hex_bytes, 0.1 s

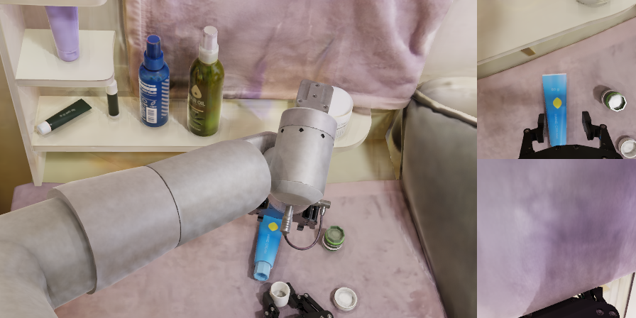R 130 799 405, -47 7 88, -88 0 -47, 25. L 127 743 501, 7 94 35, 98 1 -20, 49. Camera 809, 7 78 63, 100 -9 0

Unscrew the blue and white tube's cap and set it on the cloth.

800800800800800800FDE8718107F78058E280E389
